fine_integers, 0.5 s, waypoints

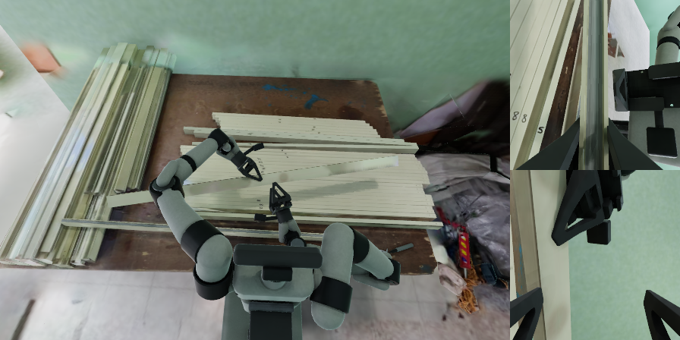R 347 -12 272, 90 36 24, -24 -6 97, 79. L 404 45 244, -47 -74 -49, -60 -13 79, 18. Camera -149 43 1185, 53 2 -85, 4 -100 0
34656,-1165,27196,8339,12723,15947,7909,40401,4545,24417,18148,-10131,-753,1751

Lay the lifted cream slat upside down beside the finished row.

34673,-1151,27189,8328,12732,15952,7954,37729,2848,27440,17022,-7865,-2628,0
